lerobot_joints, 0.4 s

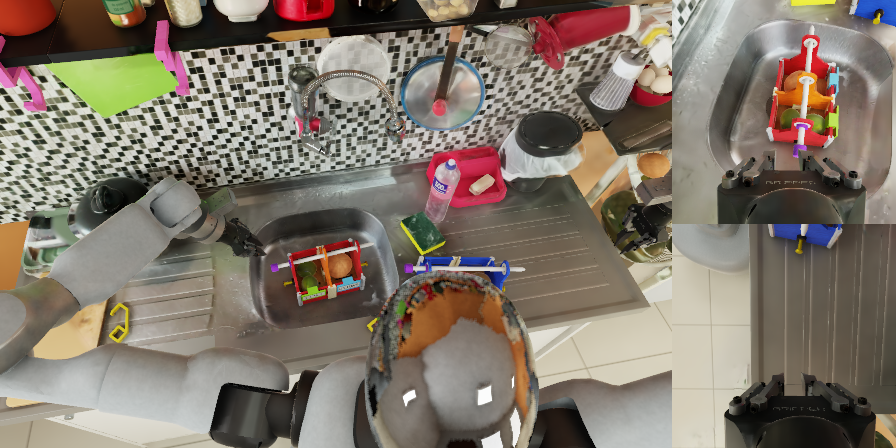R joints -93 -42 41 82 35 17 -76, 441 -491 303, 0 0 -100, 96 29 0, 20. L joints 55 17 -6 -112 -58 31 48, 394 327 208, 25 -40 -88, -87 -50 -2, 27. Camera -108 80 1127, 54 7 -84, 12 -99 0
{"right_j1.pos": -92.8, "right_j2.pos": -41.6, "right_j3.pos": 40.7, "right_j4.pos": 82.2, "right_j5.pos": 35.0, "right_j6.pos": 17.2, "right_j7.pos": -75.8, "right_grip.pos": 19, "left_j1.pos": 55.2, "left_j2.pos": 16.9, "left_j3.pos": -6.1, "left_j4.pos": -112.4, "left_j5.pos": -57.5, "left_j6.pos": 30.8, "left_j7.pos": 47.9, "left_grip.pos": 26}

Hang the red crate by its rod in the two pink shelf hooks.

{"right_j1.pos": -92.8, "right_j2.pos": -41.6, "right_j3.pos": 40.7, "right_j4.pos": 82.2, "right_j5.pos": 35.0, "right_j6.pos": 17.2, "right_j7.pos": -75.8, "right_grip.pos": 20, "left_j1.pos": 76.2, "left_j2.pos": 22.7, "left_j3.pos": -24.2, "left_j4.pos": -112.4, "left_j5.pos": -62.7, "left_j6.pos": 27.7, "left_j7.pos": 44.6, "left_grip.pos": 26}
